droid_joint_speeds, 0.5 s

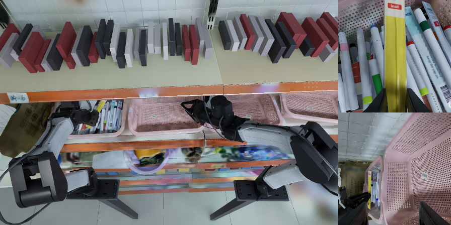R joints 42 83 39 24 -8 73, 305 -42 167, 59 73 -34, -2 -41 -91, 47. L joints 11 68 41 -27 11 26, 306 376 107, 60 -8 -79, -29 -95 -12, 19. Camera -178 20 867, 55 1 -84, 1 -100 -1

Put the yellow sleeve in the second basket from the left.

[0.00, 0.00, 0.00, 0.00, 0.00, 0.00, 0.53, -0.16, -0.10, -0.04, 0.01, -0.14, -0.09, 1.00]
